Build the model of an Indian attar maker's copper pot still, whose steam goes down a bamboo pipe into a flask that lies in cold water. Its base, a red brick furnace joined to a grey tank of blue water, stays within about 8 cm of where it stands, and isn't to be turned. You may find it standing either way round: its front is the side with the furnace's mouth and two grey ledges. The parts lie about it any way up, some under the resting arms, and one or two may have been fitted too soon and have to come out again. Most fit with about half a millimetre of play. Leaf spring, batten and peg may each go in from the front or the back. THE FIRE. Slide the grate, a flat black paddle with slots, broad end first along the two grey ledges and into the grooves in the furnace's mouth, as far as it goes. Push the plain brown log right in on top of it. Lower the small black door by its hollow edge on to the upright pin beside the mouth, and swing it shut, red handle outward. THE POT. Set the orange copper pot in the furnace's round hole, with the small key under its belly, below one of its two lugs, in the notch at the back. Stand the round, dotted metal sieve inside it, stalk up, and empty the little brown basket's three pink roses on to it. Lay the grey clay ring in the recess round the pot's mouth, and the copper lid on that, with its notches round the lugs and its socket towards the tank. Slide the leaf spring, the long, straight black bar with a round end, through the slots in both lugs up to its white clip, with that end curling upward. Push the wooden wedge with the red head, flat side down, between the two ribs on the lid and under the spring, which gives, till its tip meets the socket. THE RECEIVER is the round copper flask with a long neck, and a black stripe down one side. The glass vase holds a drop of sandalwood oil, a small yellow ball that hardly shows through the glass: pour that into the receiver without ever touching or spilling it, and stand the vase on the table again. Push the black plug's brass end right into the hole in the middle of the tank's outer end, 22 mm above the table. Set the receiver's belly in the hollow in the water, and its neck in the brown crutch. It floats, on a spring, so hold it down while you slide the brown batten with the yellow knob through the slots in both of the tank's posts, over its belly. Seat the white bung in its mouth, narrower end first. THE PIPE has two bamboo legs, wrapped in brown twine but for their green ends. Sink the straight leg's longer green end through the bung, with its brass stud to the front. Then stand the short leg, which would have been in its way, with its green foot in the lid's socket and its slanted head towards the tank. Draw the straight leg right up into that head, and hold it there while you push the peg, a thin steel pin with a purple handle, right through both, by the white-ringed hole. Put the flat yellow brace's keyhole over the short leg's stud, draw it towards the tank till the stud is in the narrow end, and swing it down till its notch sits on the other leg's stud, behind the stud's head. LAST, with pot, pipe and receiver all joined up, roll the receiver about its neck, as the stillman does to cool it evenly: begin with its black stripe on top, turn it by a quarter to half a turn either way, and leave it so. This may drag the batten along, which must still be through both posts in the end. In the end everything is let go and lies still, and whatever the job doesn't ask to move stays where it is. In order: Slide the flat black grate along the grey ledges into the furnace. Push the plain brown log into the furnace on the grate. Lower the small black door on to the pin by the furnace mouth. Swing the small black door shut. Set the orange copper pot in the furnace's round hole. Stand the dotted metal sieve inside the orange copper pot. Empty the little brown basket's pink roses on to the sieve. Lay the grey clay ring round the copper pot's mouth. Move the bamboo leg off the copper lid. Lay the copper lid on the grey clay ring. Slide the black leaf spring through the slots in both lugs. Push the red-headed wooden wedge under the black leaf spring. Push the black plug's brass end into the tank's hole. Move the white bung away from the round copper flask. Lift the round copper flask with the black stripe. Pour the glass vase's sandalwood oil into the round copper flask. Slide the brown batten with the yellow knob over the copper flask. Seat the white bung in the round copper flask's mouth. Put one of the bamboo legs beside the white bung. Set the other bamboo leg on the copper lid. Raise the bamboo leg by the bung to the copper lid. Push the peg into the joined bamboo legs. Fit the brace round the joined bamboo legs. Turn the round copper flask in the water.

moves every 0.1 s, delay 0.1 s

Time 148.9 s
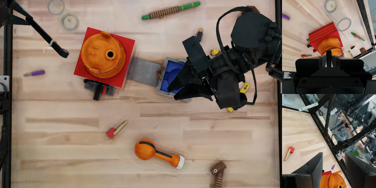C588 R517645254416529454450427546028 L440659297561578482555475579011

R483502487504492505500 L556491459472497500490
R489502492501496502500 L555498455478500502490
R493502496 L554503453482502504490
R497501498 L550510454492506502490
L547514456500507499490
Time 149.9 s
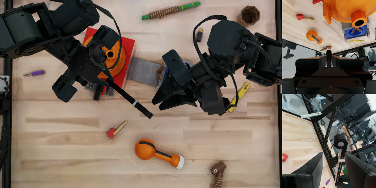C588 R511645249420525446451421537028 L485665262559567456563496578011

L505505496
L502503498
L500502499
hold
hold
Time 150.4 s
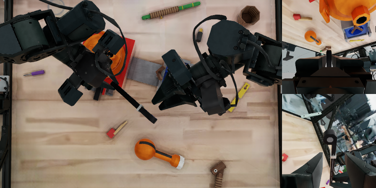C588 R511645249420525446451421537028 L487667261560567456563494577011

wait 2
R495502498500499500500
R490504496
R486504492
R486503491
R489504493
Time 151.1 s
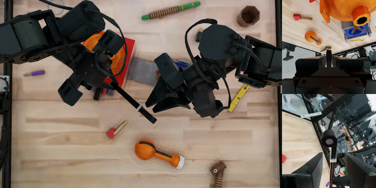C588 R507647247420525445450421536028 L487667261560567456563494577011

R493502495
R497501498500499500473
R500500499500499499473
R500500500500500500485
R500501500500500500495
